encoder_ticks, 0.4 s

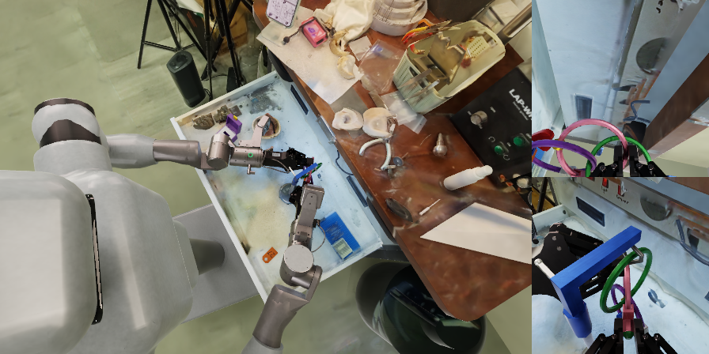R joints 16 28 -47 -103 23 33 11, 418 68 139, 46 73 -50, 84 -55 -2, 11. L joints 22 20 13 -108 -117 8 -3, 444 124 171, 91 -42 -4, 15 23 96, 6. Camera 244 -56 924, 8 23 -97, 94 -34 0
2233,2364,1509,871,2310,2420,2173,11,2294,2274,2193,815,716,2142,2015,6

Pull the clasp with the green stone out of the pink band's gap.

2233,2362,1508,874,2308,2414,2173,0,2293,2274,2194,814,711,2149,2018,17
